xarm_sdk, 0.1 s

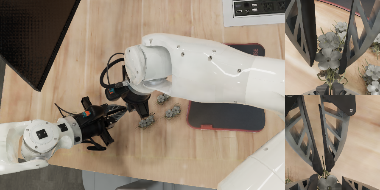R 284 -44 99, -14 40 -90, 94 35 1, 20. L 267 -17 74, 40 -66 -64, -85 -52 0, 4. Camera 120 -205 842, 24 16 -96, -1 -99 -17
right.set_servo_cartesian([284.3, -43.9, 98.7, 179.6, -25.4, 110.5])
right.set_gripper_position(219)
left.set_servo_cartesian([267.0, -16.6, 74.0, 179.6, -50.3, -58.3])
left.set_gripper_position(38)

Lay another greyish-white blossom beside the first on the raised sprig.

right.set_servo_cartesian([283.0, -44.7, 96.9, 179.9, -25.0, 110.4])
right.set_gripper_position(366)
left.set_servo_cartesian([267.0, -16.3, 74.0, 179.6, -50.3, -58.3])
left.set_gripper_position(0)
